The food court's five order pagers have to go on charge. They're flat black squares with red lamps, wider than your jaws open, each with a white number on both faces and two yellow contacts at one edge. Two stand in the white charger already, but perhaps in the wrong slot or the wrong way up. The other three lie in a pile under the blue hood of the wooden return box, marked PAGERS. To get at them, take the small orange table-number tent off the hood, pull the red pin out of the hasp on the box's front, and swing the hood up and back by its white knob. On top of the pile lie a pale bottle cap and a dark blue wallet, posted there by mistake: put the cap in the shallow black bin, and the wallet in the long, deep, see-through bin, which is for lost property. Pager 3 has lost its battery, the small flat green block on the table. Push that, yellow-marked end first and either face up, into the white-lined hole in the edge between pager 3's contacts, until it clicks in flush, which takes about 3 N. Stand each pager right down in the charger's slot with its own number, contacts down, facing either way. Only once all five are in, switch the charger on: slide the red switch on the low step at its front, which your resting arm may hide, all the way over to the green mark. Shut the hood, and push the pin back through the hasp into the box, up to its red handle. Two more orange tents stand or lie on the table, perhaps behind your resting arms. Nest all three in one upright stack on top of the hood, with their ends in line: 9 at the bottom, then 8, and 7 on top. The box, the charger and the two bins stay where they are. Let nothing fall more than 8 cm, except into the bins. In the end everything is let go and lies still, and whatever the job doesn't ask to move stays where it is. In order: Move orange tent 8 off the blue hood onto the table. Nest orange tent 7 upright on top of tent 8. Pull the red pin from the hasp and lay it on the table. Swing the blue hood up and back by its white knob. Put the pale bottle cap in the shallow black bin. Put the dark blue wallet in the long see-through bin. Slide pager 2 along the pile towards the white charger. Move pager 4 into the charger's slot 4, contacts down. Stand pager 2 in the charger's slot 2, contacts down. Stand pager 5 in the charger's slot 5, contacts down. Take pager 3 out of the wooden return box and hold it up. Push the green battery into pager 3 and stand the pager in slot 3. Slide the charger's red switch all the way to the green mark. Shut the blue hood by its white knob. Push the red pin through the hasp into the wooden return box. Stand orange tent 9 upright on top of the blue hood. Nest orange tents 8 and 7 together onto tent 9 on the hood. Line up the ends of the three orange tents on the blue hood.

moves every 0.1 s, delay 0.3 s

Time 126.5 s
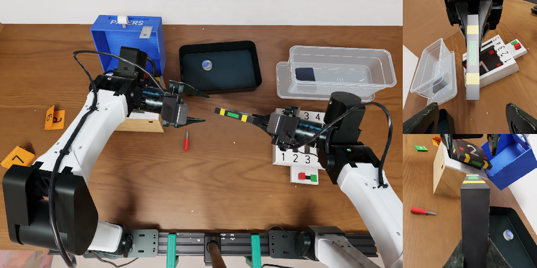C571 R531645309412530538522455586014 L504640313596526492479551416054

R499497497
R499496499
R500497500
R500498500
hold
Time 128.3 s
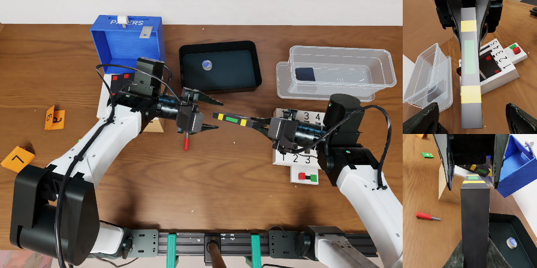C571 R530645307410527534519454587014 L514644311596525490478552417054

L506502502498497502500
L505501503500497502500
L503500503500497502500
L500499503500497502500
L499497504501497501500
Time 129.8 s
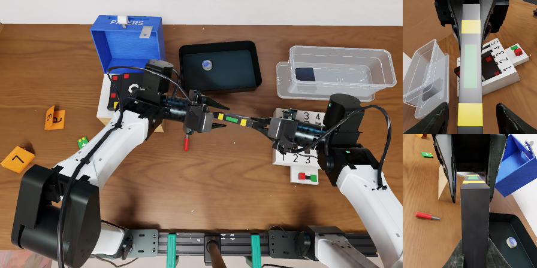C571 R530645307410527535519454587014 L517644311596526492480549415030

L500500501501500500488
L500500501501500500489
L500500501501500500494
L500500500501500500494
L500500500501500500494
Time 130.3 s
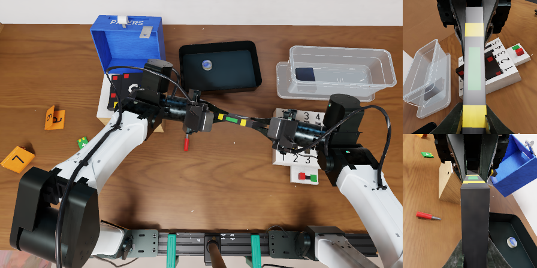C571 R530645307410527534519454587014 L517644311596526493480549415014

hold
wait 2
R501499500500500500540
R501500500500500500540
R500500500500500500528
R500501501
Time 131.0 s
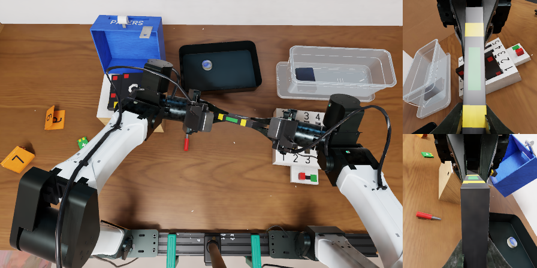C571 R530645307410527535519454587039 L517644311596527494481549415014

R501501501 L500499498
R501501501 L500499498
L500498498
R506499499 L500498499
R511498497 L501498499
R517495495 L501498499
R521489496505500500500
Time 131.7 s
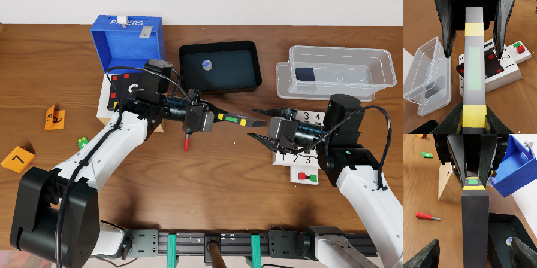C571 R530645307410528534519455587054 L517645311596527494481550416014

R519483497508499500500
R516480498511498500500
R512482499511497500500
R510484500510497500500
R509486501509498500500
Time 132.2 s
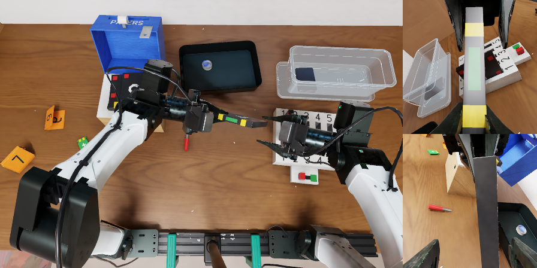C571 R538646303411530533521461590054 L517644311596526493480550416014

R510488502508498500500
R510490501506499500500
R510490502507499500500
R508491503506499500500
R506492505506499501500
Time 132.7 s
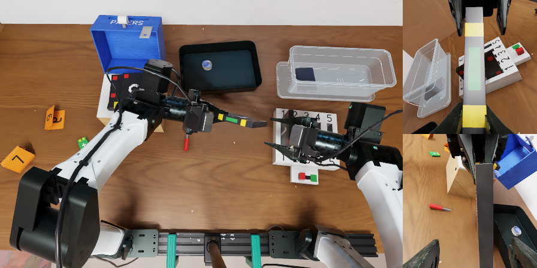C571 R541644301410529533519459589054 L517644311596526493480550416014

R504493506505499501500
R503493505504500501500 L500499500478494501490
R503493505 L500499500456488503490
R503494505 L500500500438484504490
R502494504 L500499500430481504490
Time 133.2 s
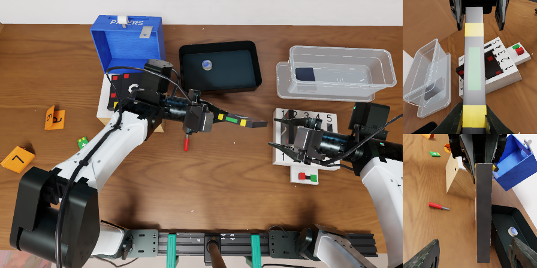C571 R542643301410527533519455587054 L517644311596526493482542411014

R501497503 L500499501425480504490
R501499502 L500499501423479504490
L500499501422479505490
L500499501422479505490
L501499501421479505490
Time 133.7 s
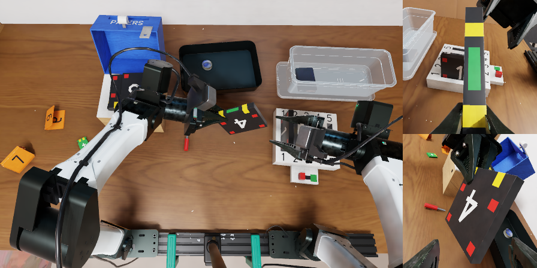C571 R543642302410526534519453586054 L517645312596526494502470405014

L501498502422479504490
L501498502421479504490
L501499502421479505490
L500499501421479505490
L500499502422479505490
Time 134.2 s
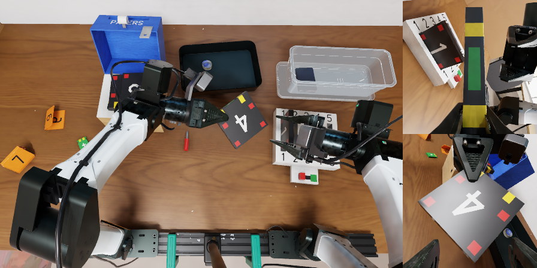C571 R543642302410526534519454586054 L516646311596527495524407472014

L501499502421479505490
L501499502421479505490
L501500502443484504490
L500500502465490502490
L500500502482495501490
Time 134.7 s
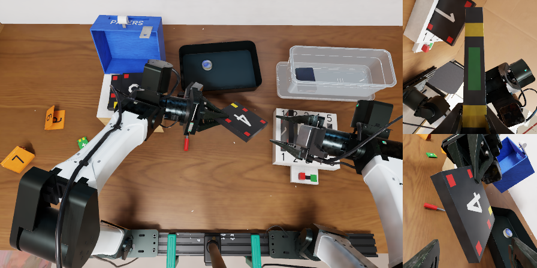C571 R543642302410526534519454586054 L516647310596528494525427564014

L500500502491497501490
L500501501495498501490
L500501501497499501490
hold
hold
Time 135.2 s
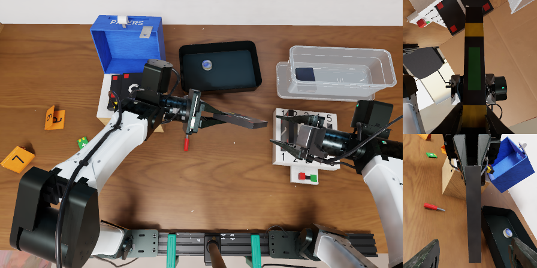C571 R543642302410526534519454586054 L516646310596528494520449584014

hold
hold
R492505499
R484509499501500499500 L501499502
R475515497496500500500
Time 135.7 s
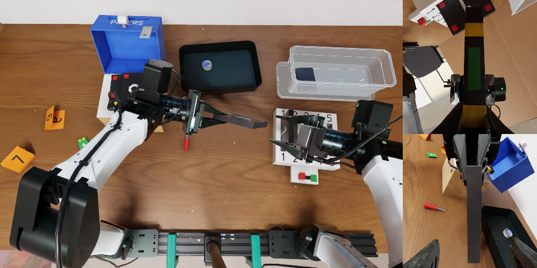C571 R543642302410526534519453586054 L516647310596528494520451585014

R471520495490501501500
R475521497487502502500
R485519495486504501500
R489519496487504501500
R489518498490503500500
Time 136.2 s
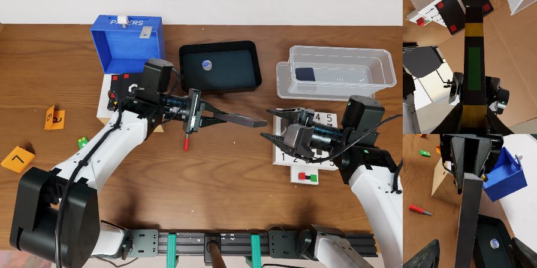C571 R535642306409523535517443580054 L516646310596528495519450584014

R488518497491502499500
R490520497491502499500
R493520497492502499500
R496517498493502499500
R497513498495501499500
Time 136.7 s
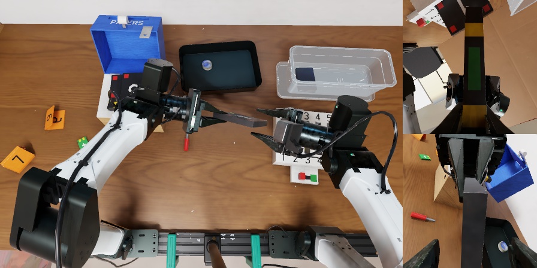C571 R532643307409523535519448583054 L516646310596528495519450584014

R497510498497501499500
R497508498
R497508497
R497507498
R497507498498500498491
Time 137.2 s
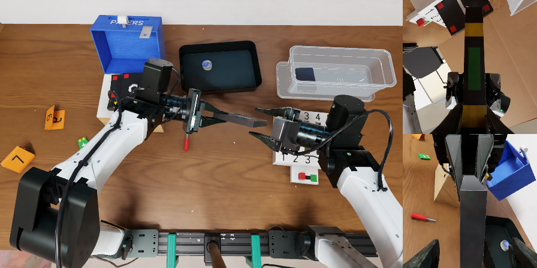C571 R531644308410524536520450584054 L516646310596528495519450584014

R497507498498500498491
R497507498499500498482
R497506499500500498482
R497506499500500498482
R498505499500501499482
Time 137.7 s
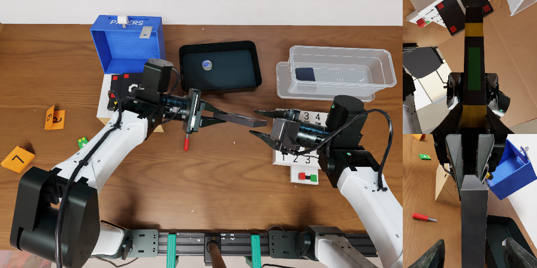C571 R531644307410524535520451585039 L516646310596528495519450584014

R499504499499501499484
R499504498499500500487
R500504498499500500489
R500504498499500500494
R500504498499500500494
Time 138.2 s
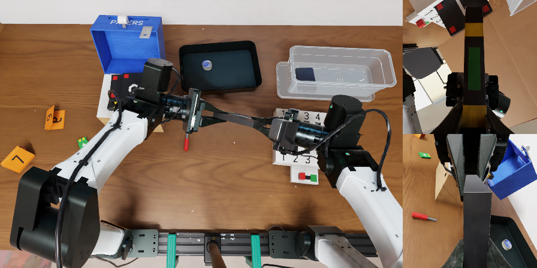C571 R531644308410525536520451585014 L516646311596528495520449583014

R500504498499500500494
R500504498
R500503498
R500503499
R500502499
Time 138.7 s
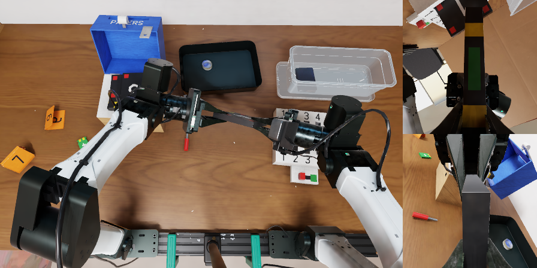C571 R531645307410525536520451585014 L516647311596529495520449584014

R500502499
R500502499
R500502499
R500502499
R500502499
R500502499
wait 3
L500499500499500499540
L500499500499500499540
R500498501 L499500499501500500527
R499491503 L499502500504501500500
R499490503 L499502500505501501500
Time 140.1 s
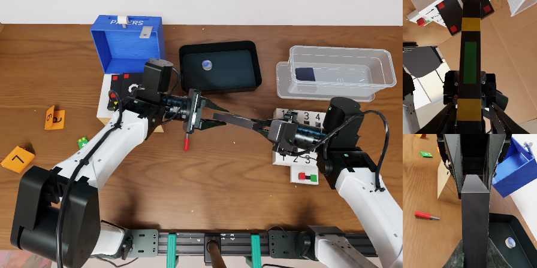C571 R531648306410527535520453586014 L517646310596527494519453586052

R499491503 L500502500505501501500
R499491503 L500502500504500500500
R499491503 L493491497504500500500
R499491502 L486482492
R499493502 L483474490504496502491
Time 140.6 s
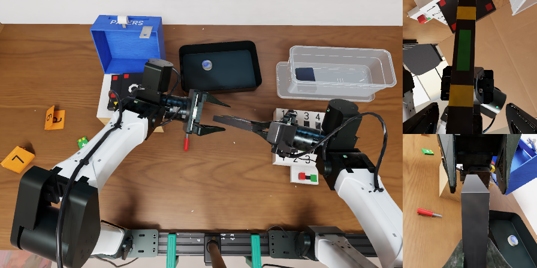C571 R531648306411527536520453586014 L517646310596527494519452585054

R499495500 L482466495509492502491
R503497500499502500490 L489475498512486505482
R506497501497504499490 L494490502511481509486
R514495502493510498490 L495507505506477511493
R521492504491515497490 L496515507503474512500
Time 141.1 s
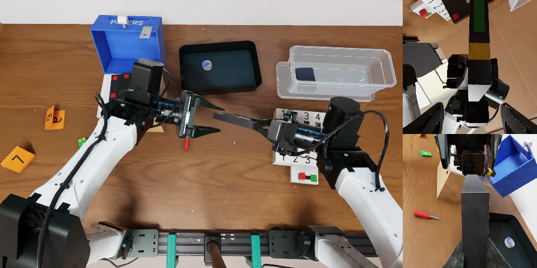C571 R531646307410526535520453586014 L512635306595530503515442580036

R527489506490519496490 L493517510503472512500
R530489508489522495490 L490516511504471512500
R532491509488523495490 L485516514506471512500
R533492509487524494490 L482518515507470512500
R534493509487524494490 L478520516508470512500
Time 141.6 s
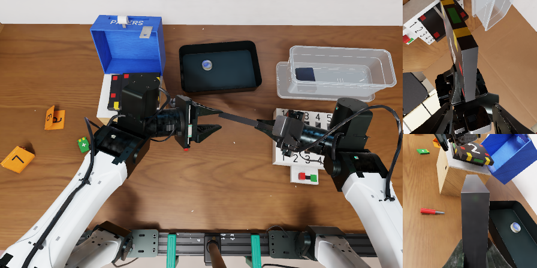C571 R536644306416534542531466589014 L511636305588538528504434575032

R534493508487524494490 L475521516508470512500
R534493508487524494490 L472521516508470512500
R535492507486524494490 L470521516509469512500
R535493507486524494490 L468521516509469511500
R536494506487524493490 L467521515510469511500
